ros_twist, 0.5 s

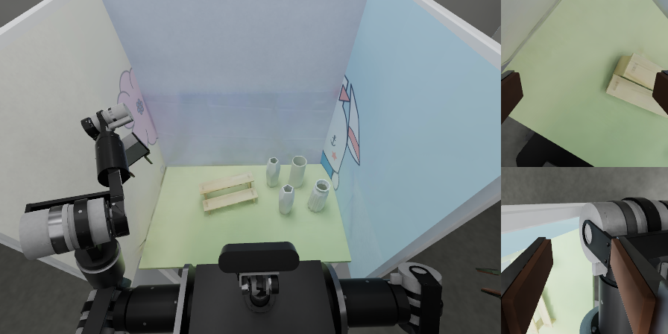R -4 -463 597, 40 -9 -91, -91 2 -40, 32. L 465 439 430, 28 -1 -96, 62 -76 19, 74. Camera -114 5 1130, 63 1 -78, -2 -100 -3

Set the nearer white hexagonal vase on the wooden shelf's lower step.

right_twist: {linear: {x: 0.053, y: 0.108, z: 0.096}, angular: {x: -0.64, y: 0.10, z: 0.15}}
right_gripper: {position: 0.010}
left_twist: {linear: {x: 0.000, y: 0.000, z: 0.000}, angular: {x: 0.00, y: 0.00, z: 0.00}}
left_gripper: {position: 0.074}
